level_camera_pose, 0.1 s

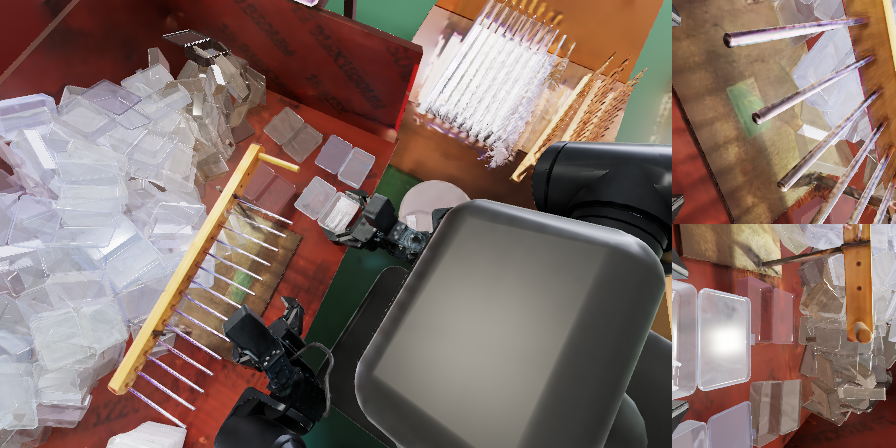R -1 753 238, -76 41 51, 56 0 83, 86. L -144 721 11, -45 74 50, 73 -1 68, 106. Camera 798, 0 96 27, 100 0 0
R500688310424541551556500583086 L464680253455574550573499568106

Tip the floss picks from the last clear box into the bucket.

R509685314416540538540497592073 L464680253455574549573499568106
